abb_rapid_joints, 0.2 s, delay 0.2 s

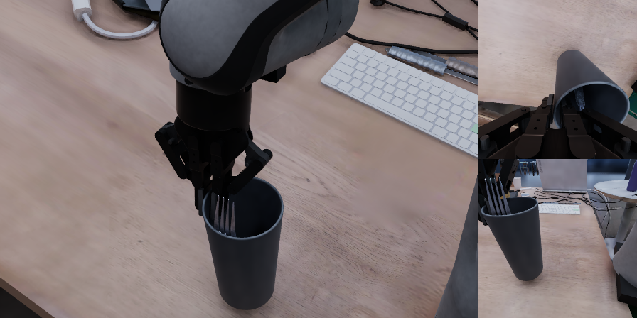R joints 33 -23 -24 -164 6 135 28, 298 101 169, -17 20 -96, -91 -40 8, 7. Camera -107 412 802, 51 -44 -74, -66 -76 0
MoveAbsJ [32.6,-23.5,-23.6,-164.4,6.3,135.0,28.4], vmax, fine, tool0;
g_MoveTo 7.5;

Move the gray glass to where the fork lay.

MoveAbsJ [34.4,-24.7,-20.7,-167.8,10.4,141.5,36.8], vmax, fine, tool0;
g_MoveTo 0.0;
